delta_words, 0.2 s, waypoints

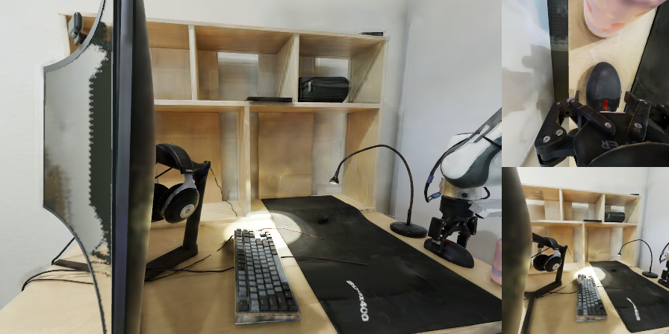R 596 355 613, -1 100 1, -97 -1 -23, 88. Camera 375, 0 16 99, 100 0 0

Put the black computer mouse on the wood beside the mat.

R up 34 near 2 tipaway 0 close 1
